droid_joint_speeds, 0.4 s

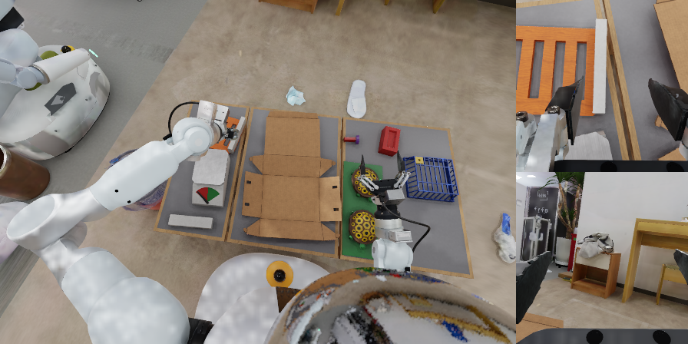R joints -82 78 38 111 11 25 -15, 481 -239 539, 91 23 34, 18 -97 15, 96. L joints 5 -28 33 -106 -107 41 -43, 572 241 415, 57 -12 -81, -18 -98 2, 55. Camera 129 67 1183, 36 6 -93, 14 -99 -1

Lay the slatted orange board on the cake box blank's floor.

[0.00, 0.00, 0.00, 0.00, 0.00, 0.00, 0.00, 0.00, -0.78, -0.26, 0.97, 0.51, -0.31, 0.00, 0.19, 0.45]
